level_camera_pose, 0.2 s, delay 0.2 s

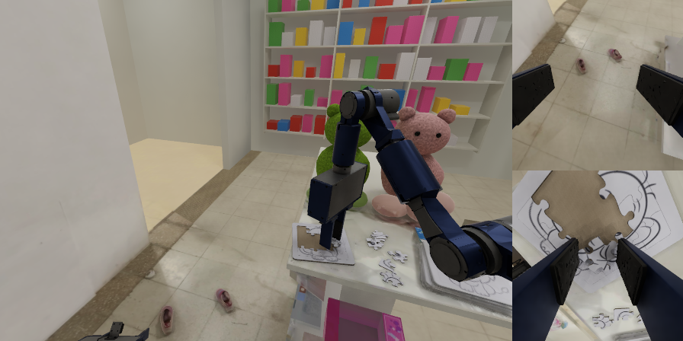R 176 377 458, 0 100 0, 72 1 69, 36. L -377 754 472, 1 66 75, 100 0 -1, 86. Base. Camera 404, 0 41 91, 100 0 0
R544594365500600500572501569036 L406688368501566575600500499086 B500500500

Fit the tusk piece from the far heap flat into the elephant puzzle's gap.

R543594365500600500572500569032
